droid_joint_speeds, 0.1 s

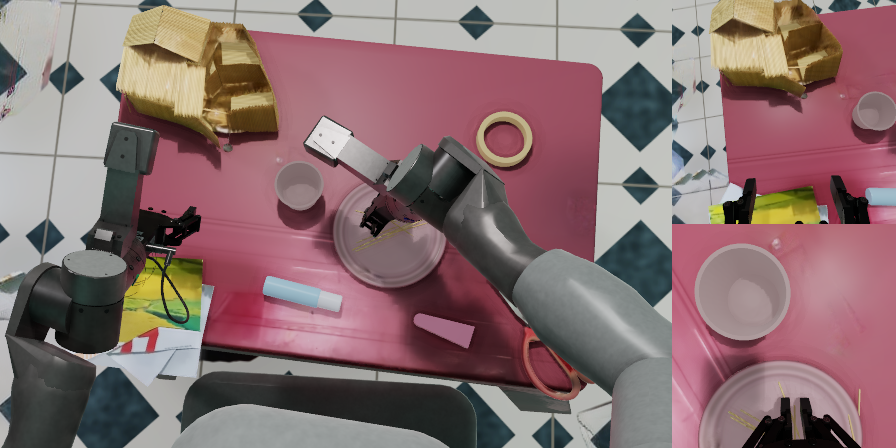R joints 41 15 -77 -55 27 44 19, 430 -42 17, 14 22 -96, 85 -52 0, 9. L joints 20 17 9 -119 -25 61 16, 370 221 170, 57 -7 -82, -13 -99 0, 70. Camera 93 -13 1279, 24 2 -97, 7 -100 0

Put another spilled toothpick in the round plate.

[0.00, 0.00, 0.00, 0.00, 0.00, 0.00, 0.00, 0.90, 0.00, 0.00, 0.00, 0.00, 0.00, 0.00, 0.00, 0.00]
